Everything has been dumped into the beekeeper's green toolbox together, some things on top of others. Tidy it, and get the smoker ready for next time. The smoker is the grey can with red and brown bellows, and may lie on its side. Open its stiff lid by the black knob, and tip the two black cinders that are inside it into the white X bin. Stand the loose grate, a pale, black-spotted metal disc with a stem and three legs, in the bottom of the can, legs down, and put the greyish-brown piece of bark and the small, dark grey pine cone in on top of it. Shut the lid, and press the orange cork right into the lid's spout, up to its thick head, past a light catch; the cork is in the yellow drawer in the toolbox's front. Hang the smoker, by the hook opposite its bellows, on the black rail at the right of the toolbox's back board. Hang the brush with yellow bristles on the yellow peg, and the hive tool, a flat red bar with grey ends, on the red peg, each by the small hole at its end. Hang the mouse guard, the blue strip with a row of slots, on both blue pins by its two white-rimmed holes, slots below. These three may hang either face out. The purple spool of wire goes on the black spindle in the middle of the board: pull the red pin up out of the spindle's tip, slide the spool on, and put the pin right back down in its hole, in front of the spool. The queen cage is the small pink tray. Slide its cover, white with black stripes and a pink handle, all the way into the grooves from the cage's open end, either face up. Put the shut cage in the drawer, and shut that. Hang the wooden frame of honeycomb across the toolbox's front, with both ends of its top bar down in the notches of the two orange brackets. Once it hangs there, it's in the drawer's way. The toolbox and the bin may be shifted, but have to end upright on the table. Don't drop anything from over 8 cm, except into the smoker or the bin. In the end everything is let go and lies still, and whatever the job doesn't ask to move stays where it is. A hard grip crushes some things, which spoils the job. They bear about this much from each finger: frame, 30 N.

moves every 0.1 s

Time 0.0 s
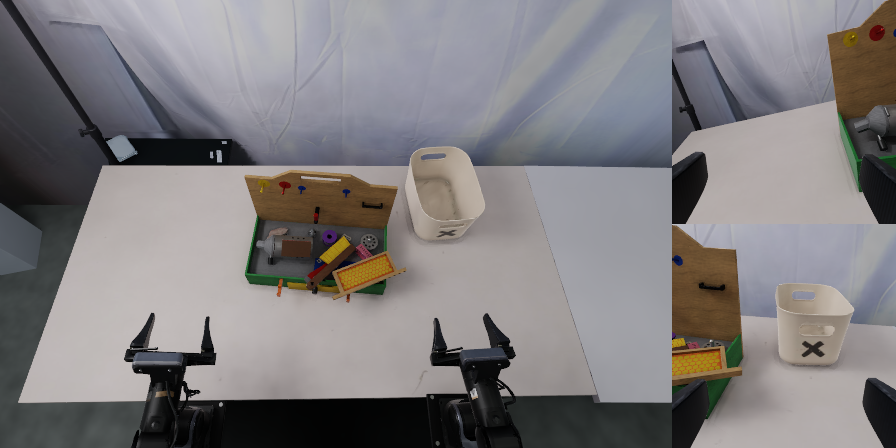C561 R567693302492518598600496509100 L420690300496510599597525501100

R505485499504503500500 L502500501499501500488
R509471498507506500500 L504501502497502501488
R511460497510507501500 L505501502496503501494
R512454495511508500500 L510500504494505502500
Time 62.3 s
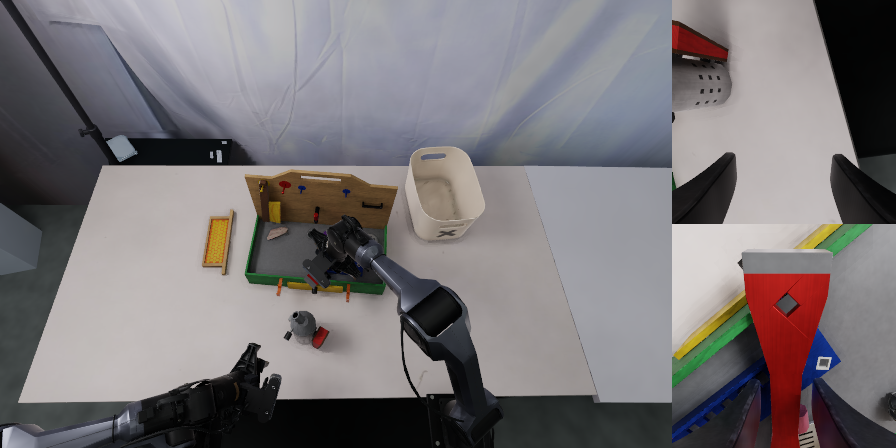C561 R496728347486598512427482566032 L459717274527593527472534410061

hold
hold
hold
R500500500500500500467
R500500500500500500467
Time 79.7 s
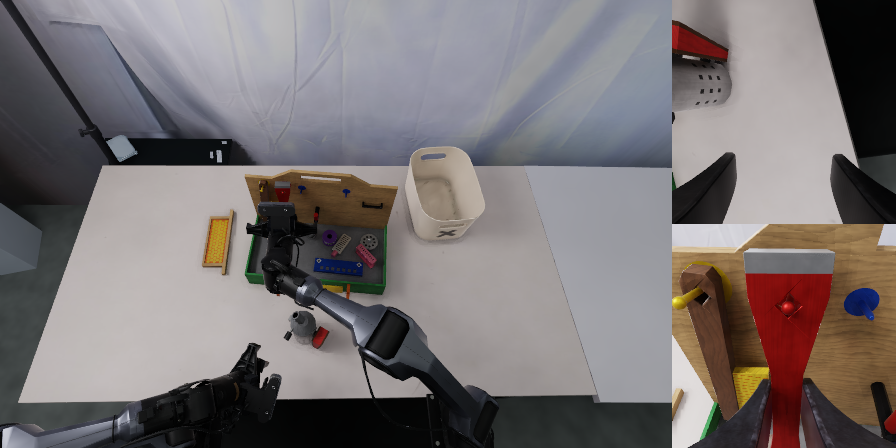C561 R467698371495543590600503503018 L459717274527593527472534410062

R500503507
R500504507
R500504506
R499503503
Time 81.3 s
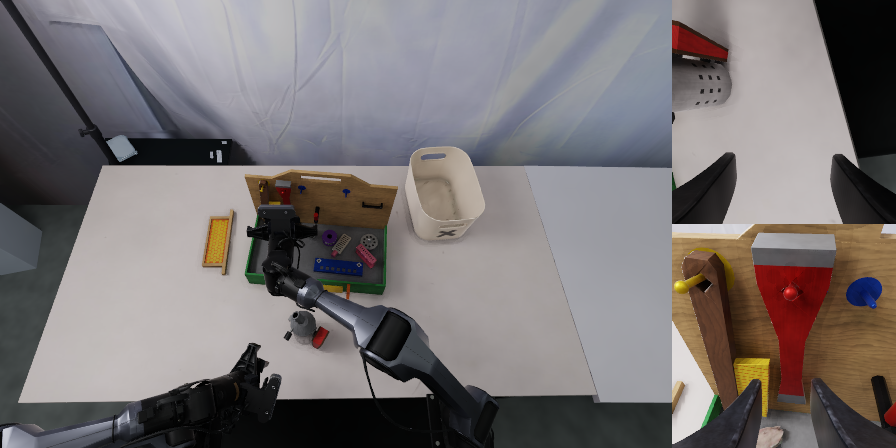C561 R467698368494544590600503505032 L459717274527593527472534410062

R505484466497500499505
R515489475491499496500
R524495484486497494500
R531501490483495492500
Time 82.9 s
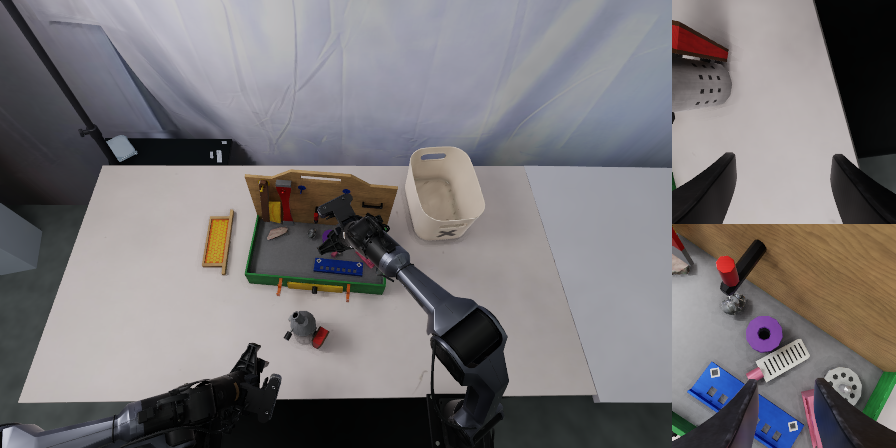C561 R506705357485589543586490549035 L459717274527593527472534410062

R529512488490490500500
R528511487490490501500
R521508489492493501500
R515508490494494502500
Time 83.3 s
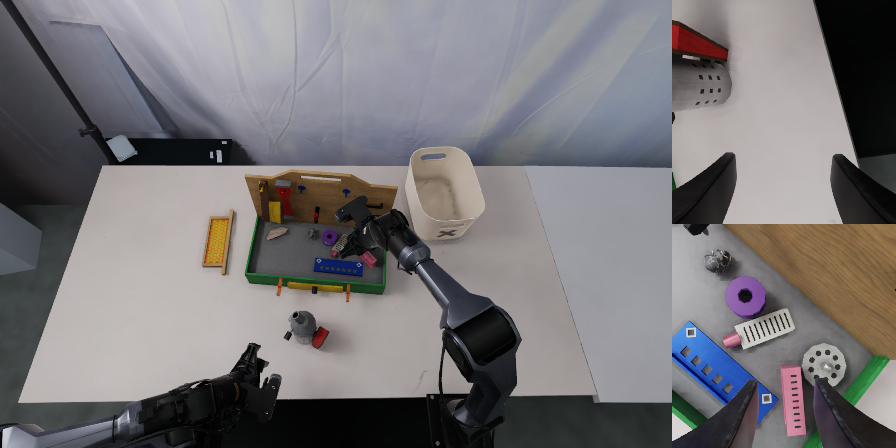C561 R515709356482593533581494559035 L459717274527593527472534410062

R511509491495496502500
R509509492495496502500
R507507494496497502500
R505506495497498502500
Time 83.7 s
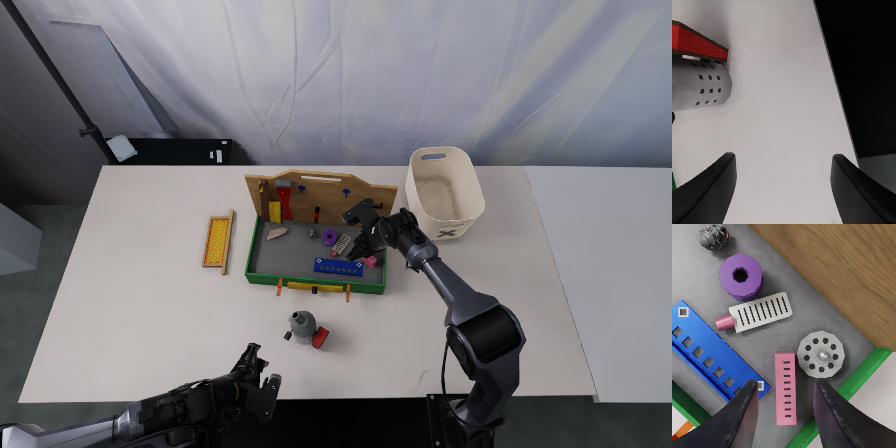C561 R519711355481594529578497563035 L459717274527593527472534410062

R504506495497499502500
R502507496497499502500
R500508497498500502500
R498510498
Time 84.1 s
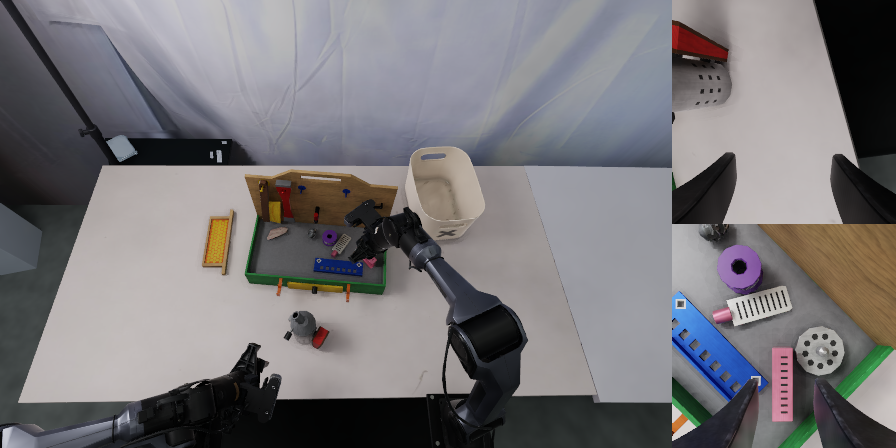C561 R520713354480594528576497565035 L459717274527593527472534410062

R498509498
R498507498
R498504498
R498503498
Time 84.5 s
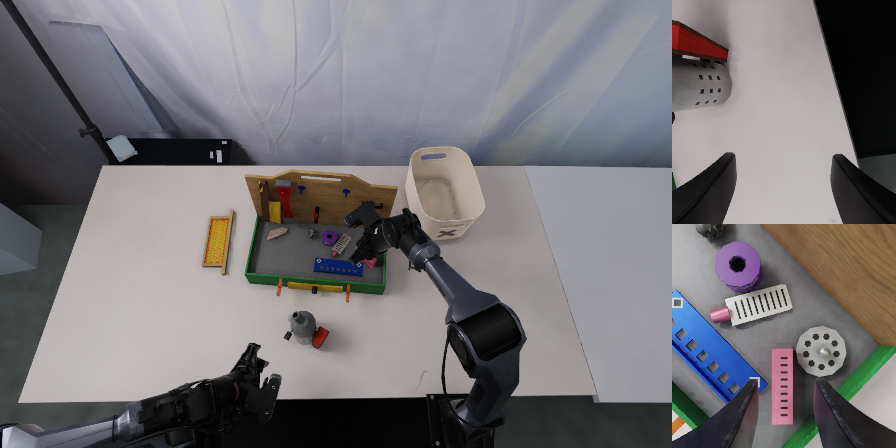C561 R520714354480594527576497565035 L459717274527593527472534410062

R498504498
R498504498
R499503498
R500502498
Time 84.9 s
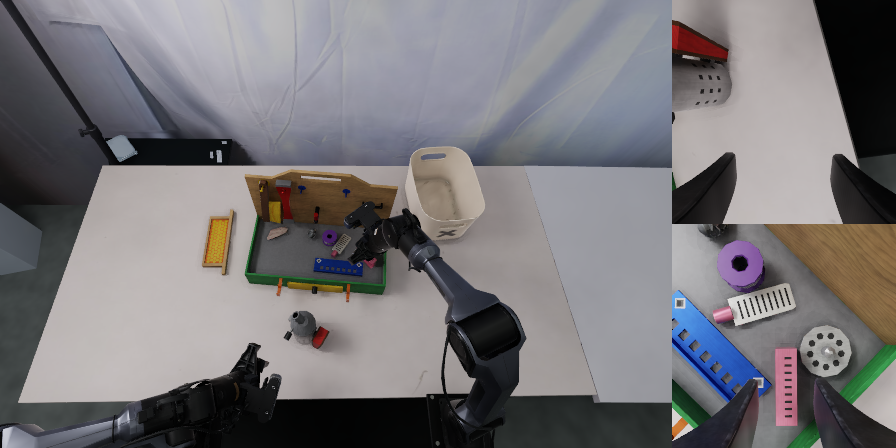C561 R519715354479594526577499564035 L459717274527593527472534410062

hold
hold
hold
hold
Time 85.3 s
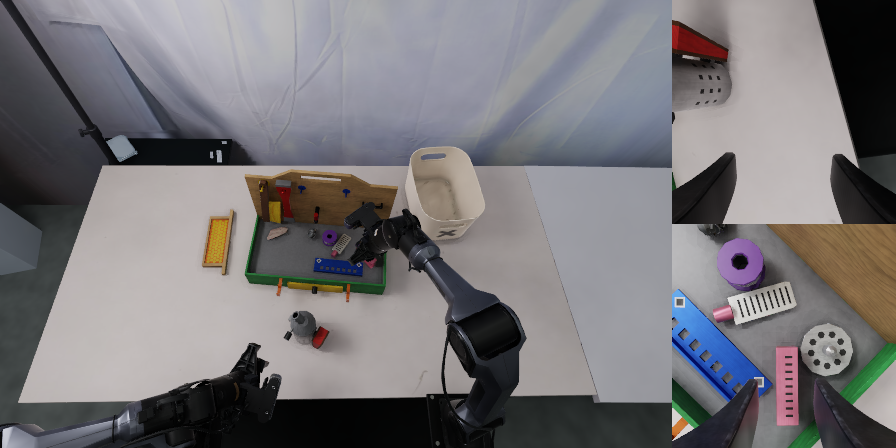C561 R519715354479594526577500564035 L459717274527593527472534410062

hold
hold
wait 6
R498507503
R496515506500499501500
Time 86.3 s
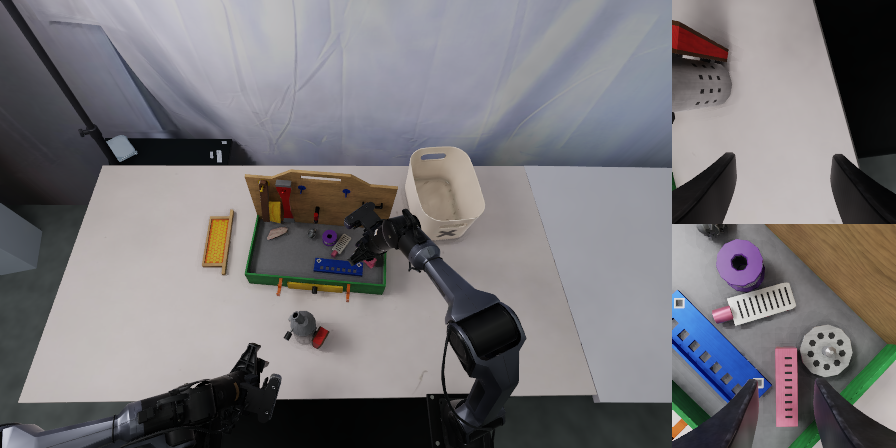C561 R519716354478594527577499564035 L459717274527593527472534410062

R496514505
R496516504
R496516504
R495515504
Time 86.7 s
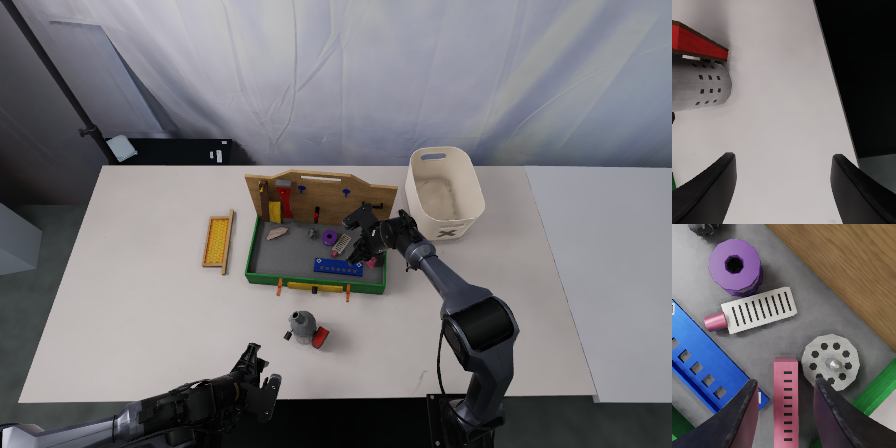C561 R518720356478594527577500564035 L459717274527593527472534410062

R496511502
R496510501
R495510501
R495511501
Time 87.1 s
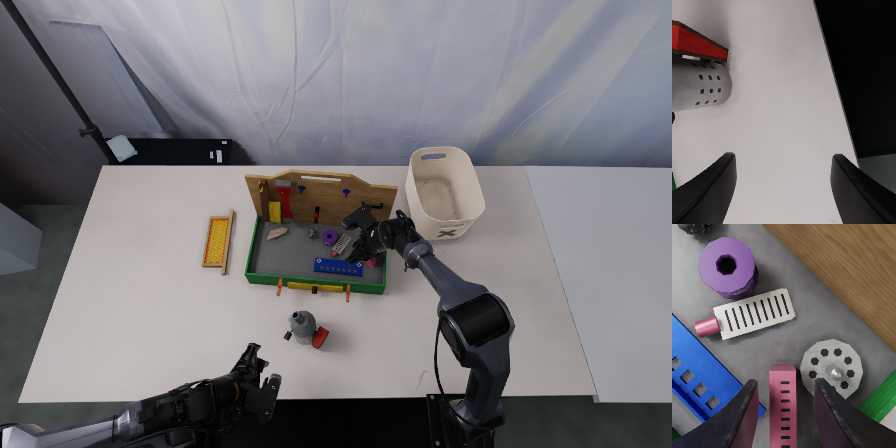C561 R518722357478594527577500564035 L459717274527593527472534410062

R495512501
R494511501
R494509500
R495506499
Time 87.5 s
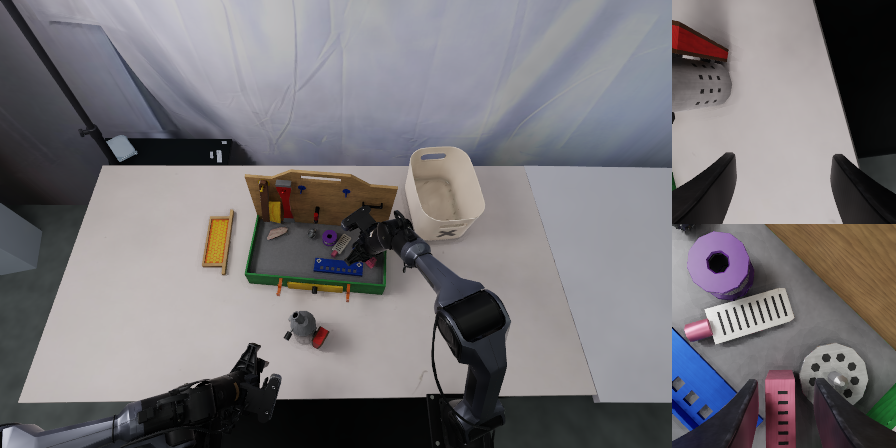C561 R518725358478594527577500564035 L459717274527593527472534410062

R496503499
R496503498
R496503498
R496503498
R497503498
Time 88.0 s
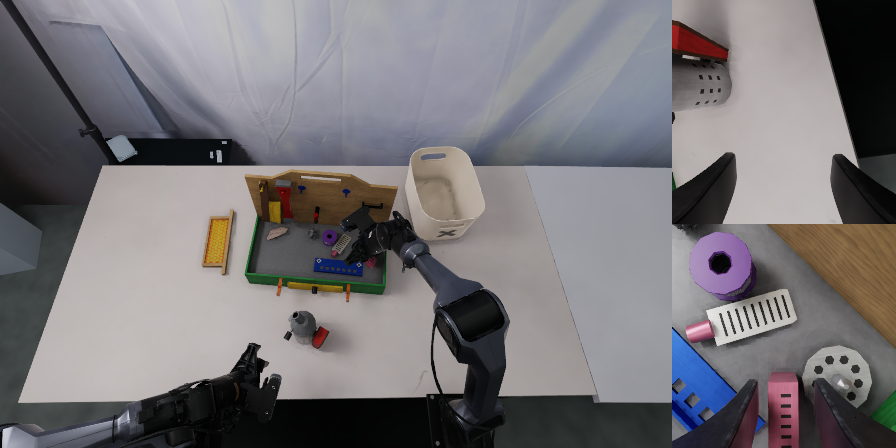C561 R517726357478594526577500564035 L459717274527593527472534410062

R498502499
hold
hold
hold
hold
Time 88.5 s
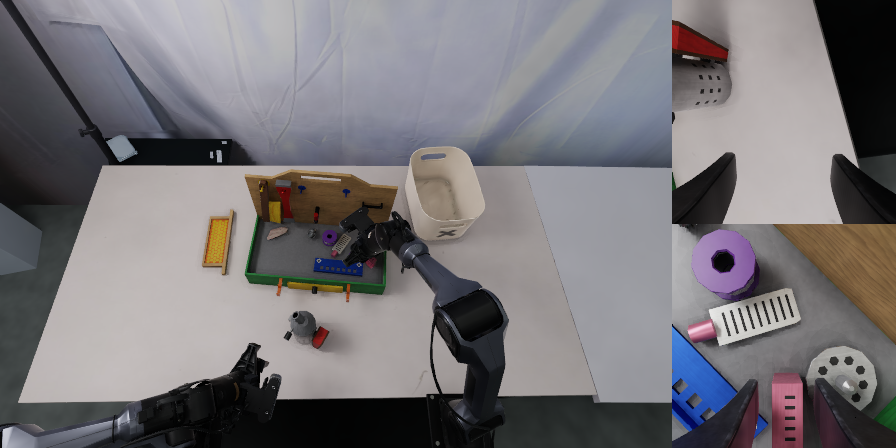C561 R517726357478594526577500564035 L459717274527593527472534410062

R500499500500500500465
R500499500500500500465
R500499500500500500480
R500500500499500500483
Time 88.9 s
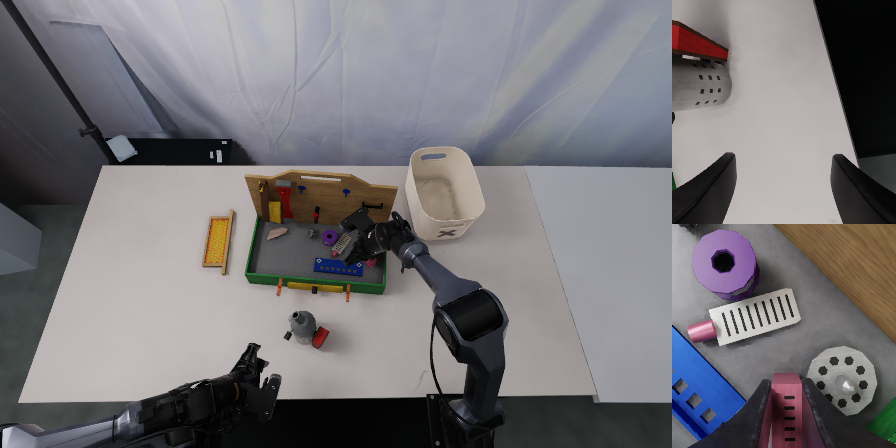C561 R517726357478594526577500564018 L459717274527593527472534410062

R500499500500500500483
R500499500500500500483
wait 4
R498496499
R496492497
R491482493
R487472490500501501490
R478465485500504503490
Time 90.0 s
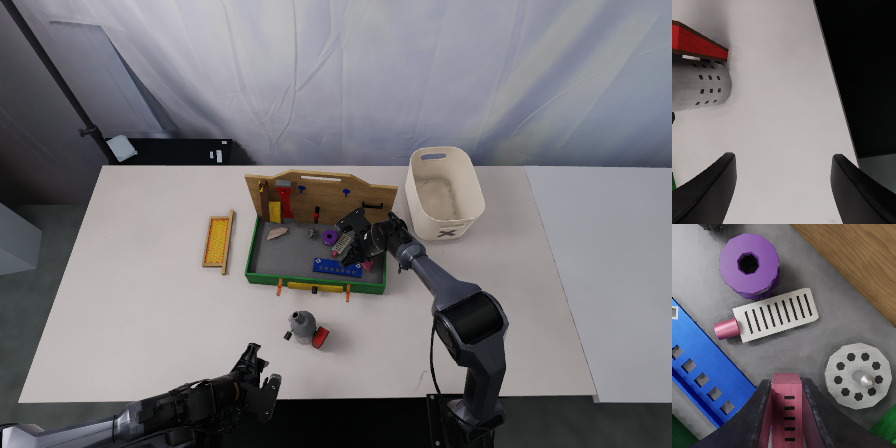C561 R513723354477594524577502564018 L459717274527593527472534410062

R472464482500508505490
R467469483500513509490
R465474486499516512490
R465479492499517514490
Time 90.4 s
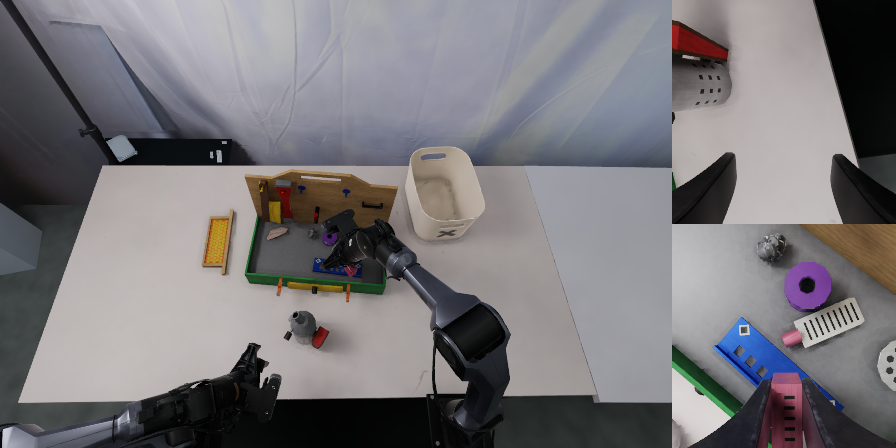C561 R502715347473593524584510554018 L459717274527593527472534410062

R466482499500518516490
R465483504500518518490
R465484507500518519490
R465488509499517519490
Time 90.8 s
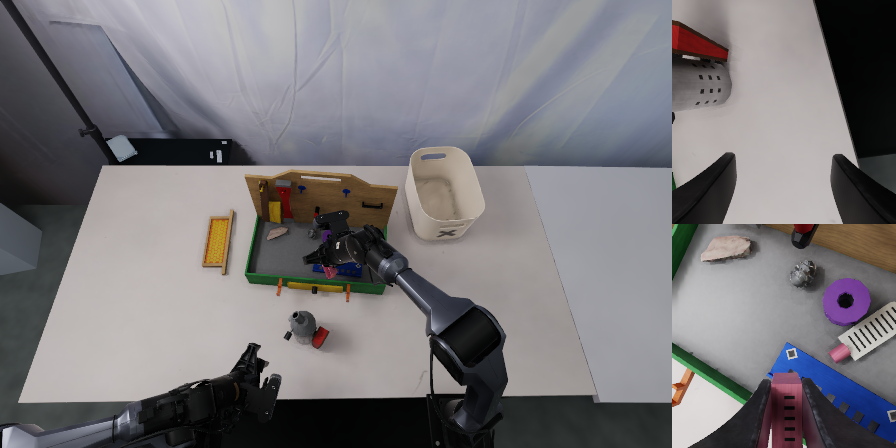C561 R492712346463588528589527536018 L459717274527593527472534410062

R466492510498517519490
R467497511496516519490
R467499512496516519490
R468502514496516519490
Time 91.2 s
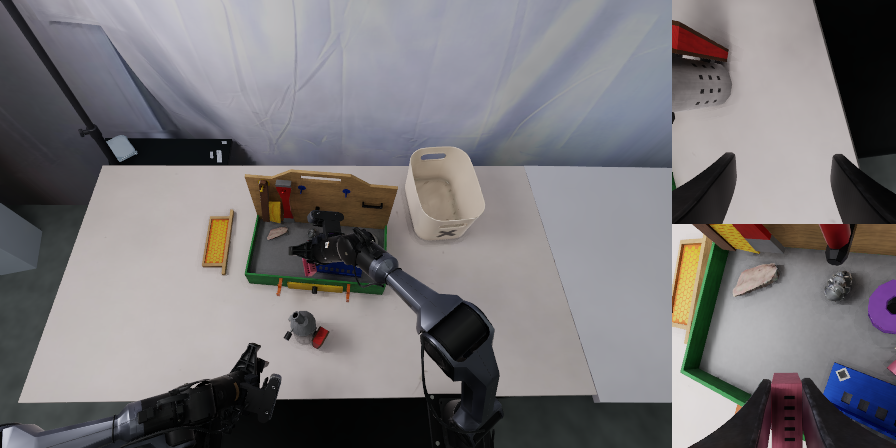C561 R481713348452582530587545517018 L459717274527593527472534410062

R469505515496517518490
R472509516496516517490
R476510516496515515490
R483506513498511511490
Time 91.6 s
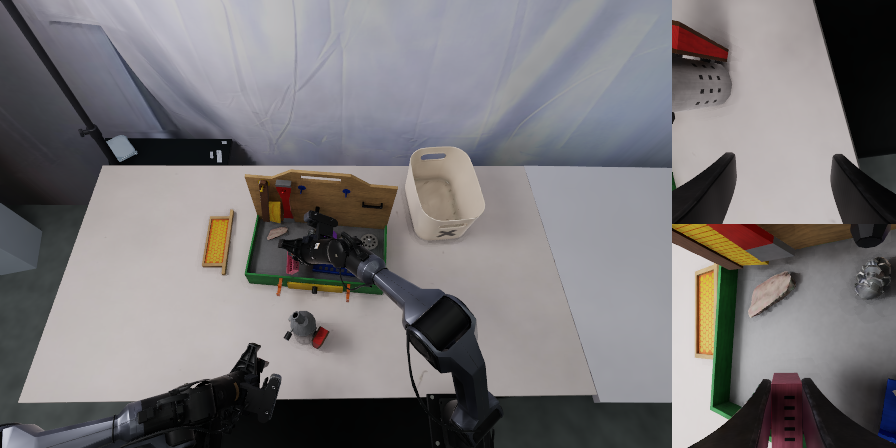C561 R473719351444576533581559500018 L459717274527593527472534410062

R489506511500508508490
R493507510501506506490
R494507509501505504490
R497509506501504502490
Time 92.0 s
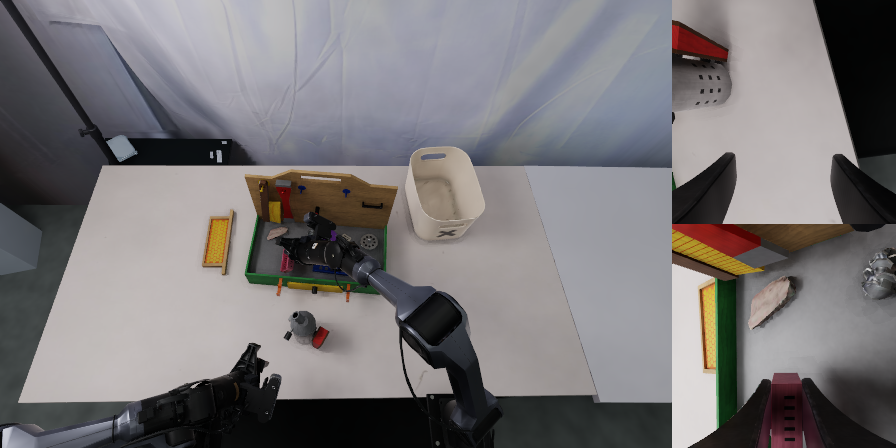C561 R470722353442573535577564493018 L459717274527593527472534410062

R499508504
R500506503
R501507503
R501506502
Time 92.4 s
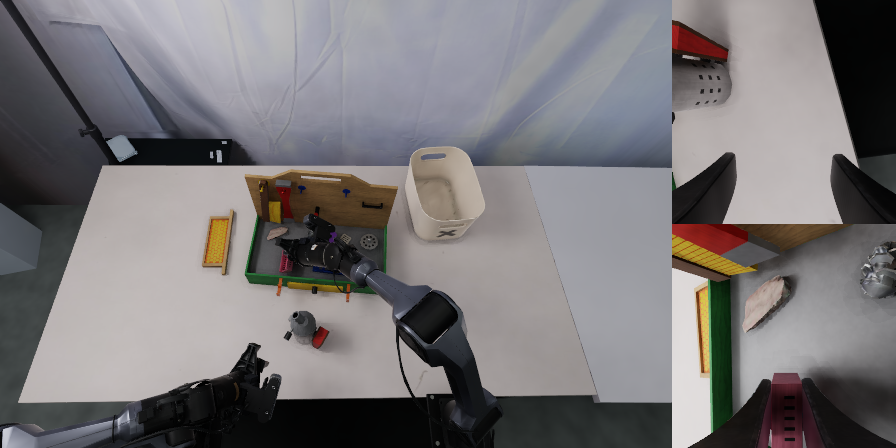C561 R469724354442573536576565492018 L459717274527593527472534410062

R502507502
R502507502
R502505502
R502502502
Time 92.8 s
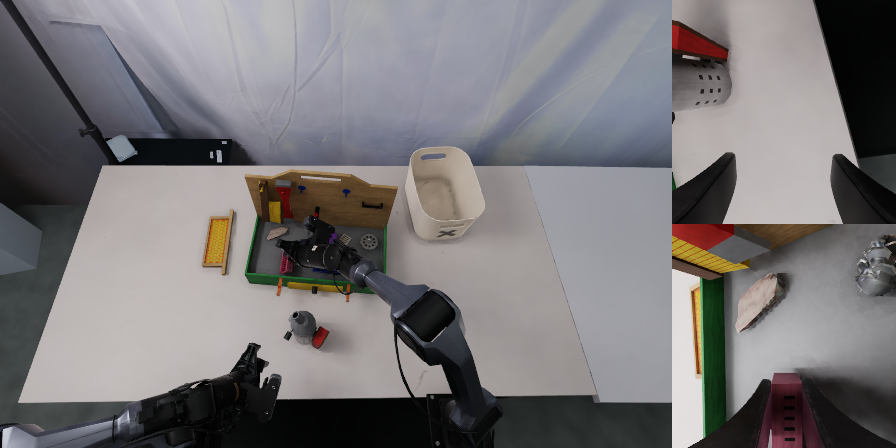C561 R469726354442573536576565492018 L459717274527593527472534410062

R502500502
R502500502
R502500501
R502500502
R502500501
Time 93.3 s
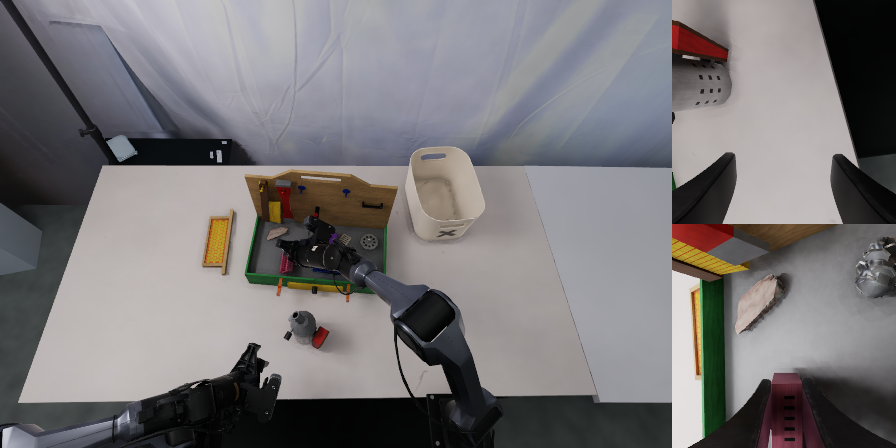C561 R469726354442573537576565492018 L459717274527593527472534410062

hold
hold
hold
R501500500500500500523
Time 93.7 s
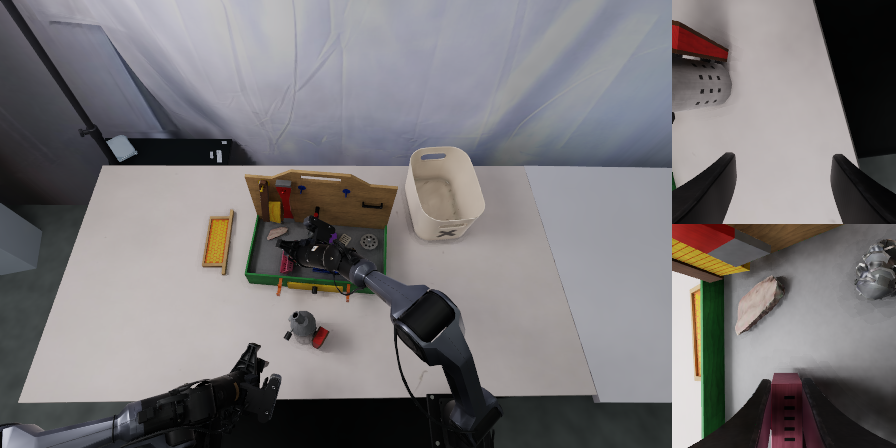C561 R469726354442572538576564493020 L459717274527593527472534410062

R501500500500500500523
R501500500500500500517
R500498501
R500498502
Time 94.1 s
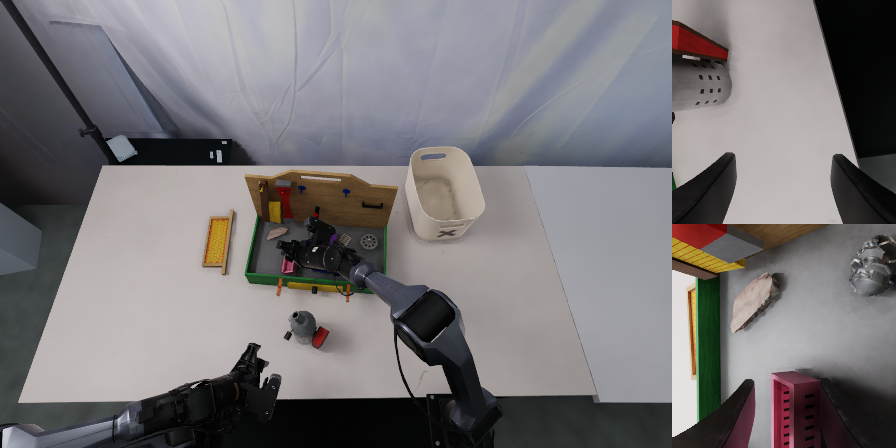C561 R470727354443573537576564493039 L459717274527593527472534410062

R500498502
R500498502
R502497501
R504496501
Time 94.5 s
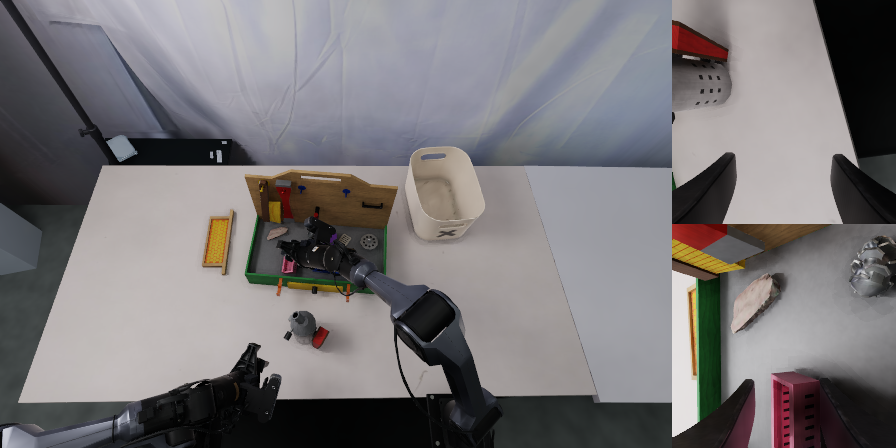C561 R470727354442573537576564493039 L459717274527593527472534410062

R509493500
R514490498
R516481495
R515474492
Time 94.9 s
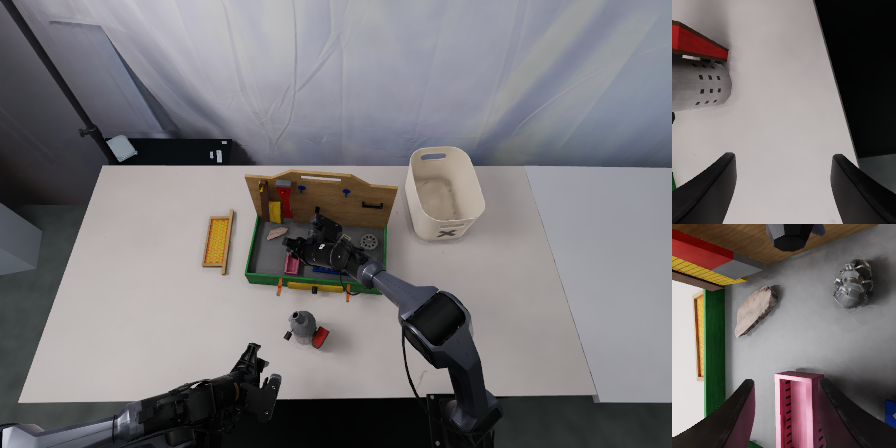C561 R474722354442572539576565492039 L459717274527593527472534410062

R519470488 L505496503500499501463
R525471484499500498500 L509491505499498501463
R520482487 L509491505499498500476
R525490486499501496500 L514489508498498502494
